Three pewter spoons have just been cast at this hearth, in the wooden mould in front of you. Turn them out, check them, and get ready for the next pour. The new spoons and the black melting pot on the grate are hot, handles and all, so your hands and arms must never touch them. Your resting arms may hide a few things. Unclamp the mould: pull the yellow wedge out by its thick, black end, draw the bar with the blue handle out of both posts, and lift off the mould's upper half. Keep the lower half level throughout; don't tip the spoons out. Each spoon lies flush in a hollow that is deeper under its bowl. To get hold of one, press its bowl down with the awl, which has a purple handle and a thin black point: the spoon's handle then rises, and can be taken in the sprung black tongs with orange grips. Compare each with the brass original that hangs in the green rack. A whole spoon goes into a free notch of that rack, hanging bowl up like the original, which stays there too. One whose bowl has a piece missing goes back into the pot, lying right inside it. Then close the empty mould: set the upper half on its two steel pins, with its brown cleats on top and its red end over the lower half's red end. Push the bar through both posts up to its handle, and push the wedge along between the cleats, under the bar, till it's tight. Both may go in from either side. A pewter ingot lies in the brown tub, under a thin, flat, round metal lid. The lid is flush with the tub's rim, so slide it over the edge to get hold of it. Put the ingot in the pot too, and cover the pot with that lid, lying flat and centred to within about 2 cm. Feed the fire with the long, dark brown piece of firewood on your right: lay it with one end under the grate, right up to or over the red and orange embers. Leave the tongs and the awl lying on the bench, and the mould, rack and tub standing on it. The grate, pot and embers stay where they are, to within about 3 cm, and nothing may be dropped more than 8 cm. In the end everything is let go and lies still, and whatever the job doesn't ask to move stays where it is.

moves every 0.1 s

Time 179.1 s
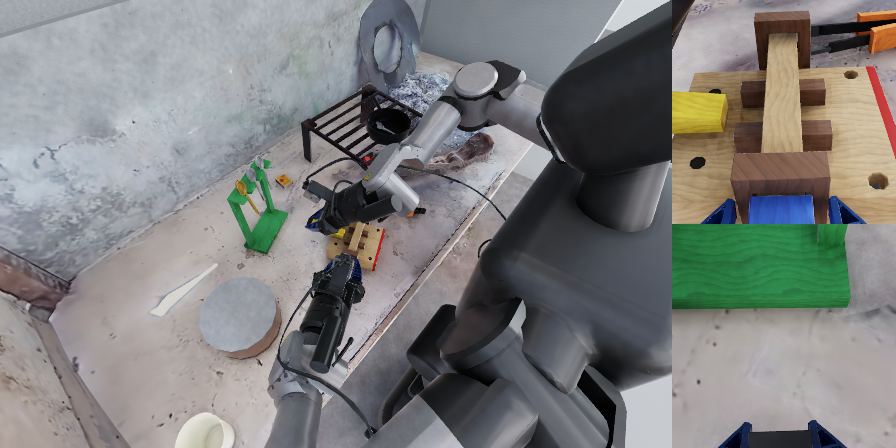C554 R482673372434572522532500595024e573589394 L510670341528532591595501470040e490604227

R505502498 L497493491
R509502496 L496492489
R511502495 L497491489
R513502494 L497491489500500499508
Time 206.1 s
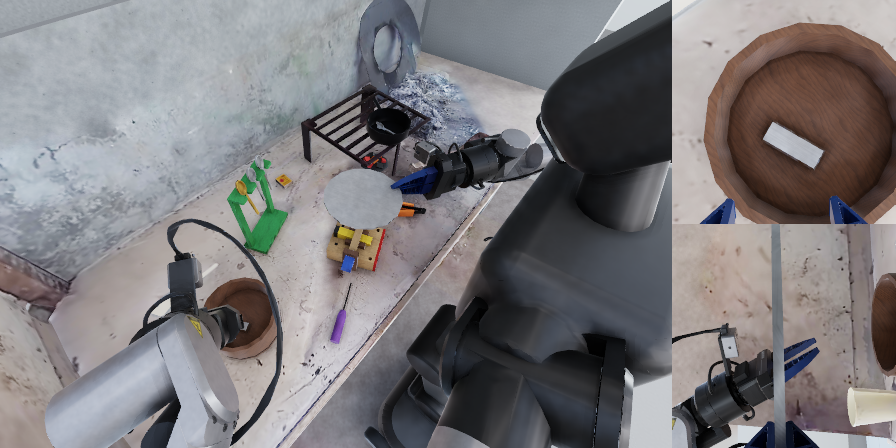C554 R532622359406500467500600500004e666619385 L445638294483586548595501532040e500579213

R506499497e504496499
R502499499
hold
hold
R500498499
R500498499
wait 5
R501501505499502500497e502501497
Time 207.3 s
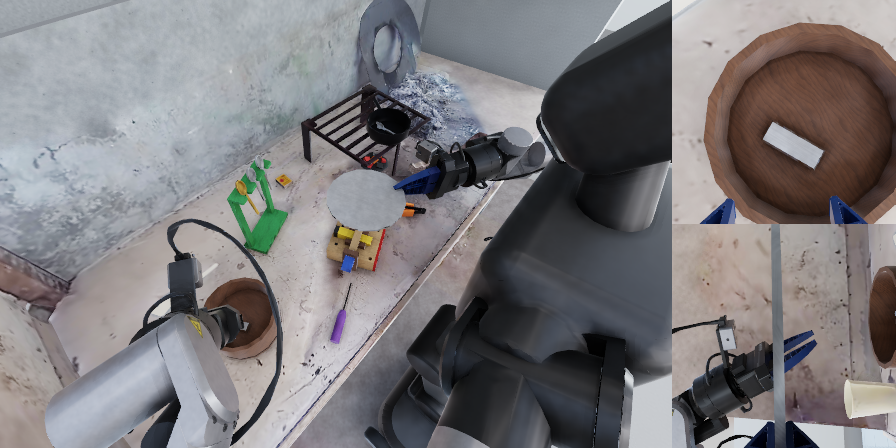C554 R533622359406500466500600500004e667618384 L445638294483586548595501532040e500579213

R504503520498506500497e508503489
R510507542496511500497e514505477
R519511564495517500497e520504467
R533515580495522500497e525501458
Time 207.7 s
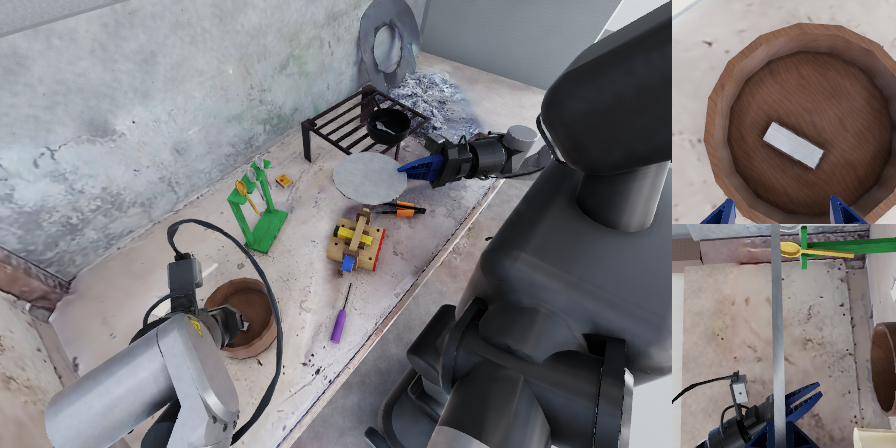C554 R539624378402498483499600495004e673619374 L445638294483586548595501532040e500579213

R551517590496526499497e527496450
R569516593498529498497e527489446
R584513587500530498497e524483445
R592508575502528497497e520480448
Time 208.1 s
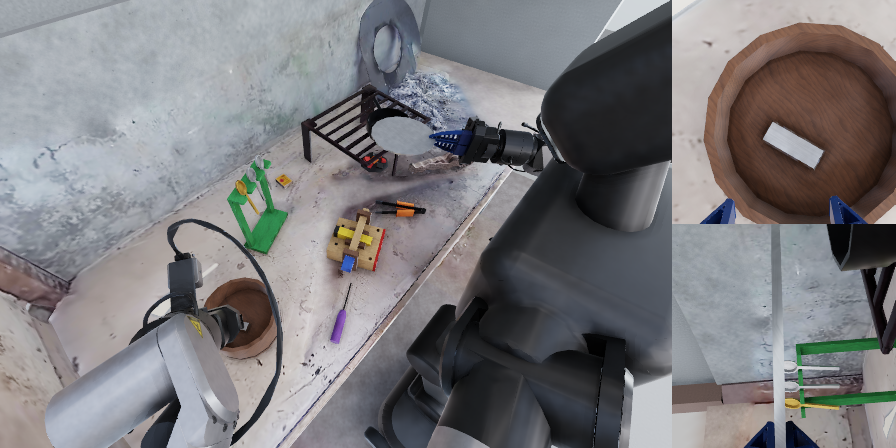C554 R567628413402498522497600494004e682615355 L445638294483586548595501532040e500579213

R590503559504525496497e514479455
R575498541505520496497e510481465
R548498522503512497497e505487478
R521500508501504499497e502495491
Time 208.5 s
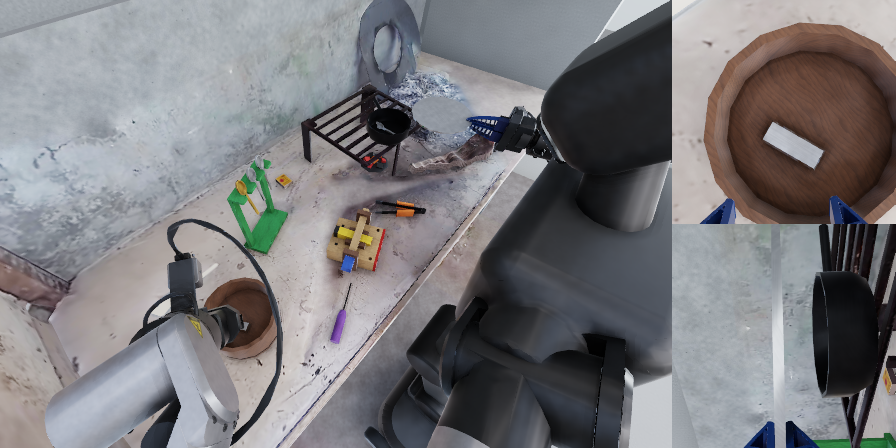C554 R592627428410500544500600499004e686609342 L445638294483586548595501532040e500579213

R505501501
hold
hold
hold
L501501500e499500500
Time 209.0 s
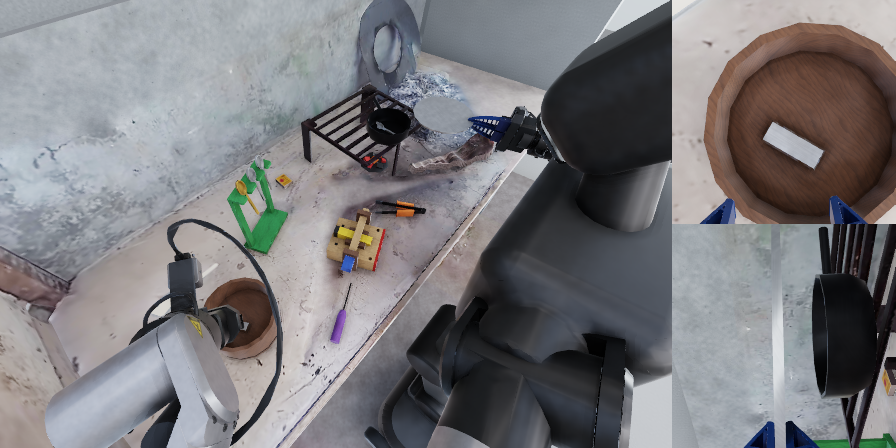C554 R592627428410500544500600500004e686609342 L445638294483586548595501532040e500579213

L501504500500498498500e499502501
L500508500499495497500e497504502
L500511501498493496500e495505504
L502514502498491495500e494506505
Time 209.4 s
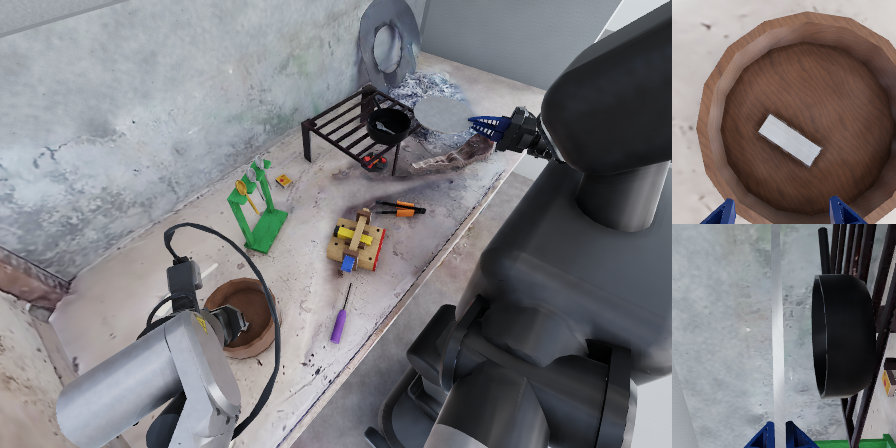C554 R593627428410500544500600500004e686609342 L445642294483588545592497539040e499581214

L502516503498489495500e494508505
L503518504497488495500e493508507
L503518506497488495500e491508509
L502518507497487496500e490508510
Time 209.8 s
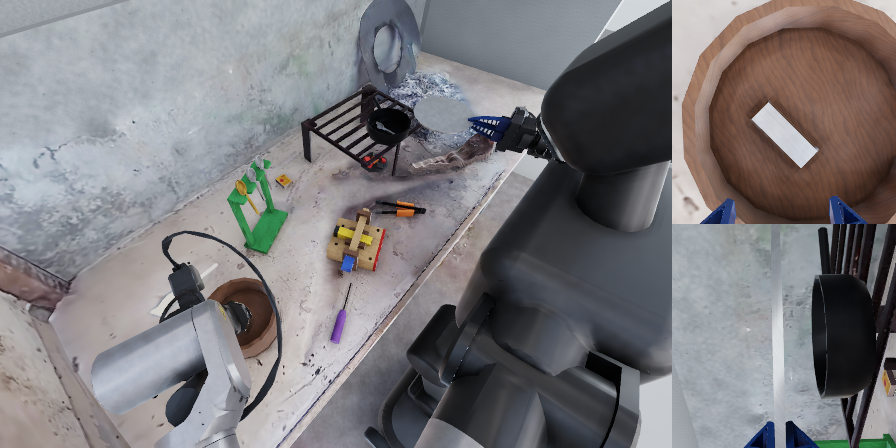C554 R593627428410500544500600500004e686609342 L446649295483591538583492556040e496584217

L501517508496486496500e490507512
L501516509496487497500e489506513
L500514510497487499500e489505513
L500512509497487500500e490504513
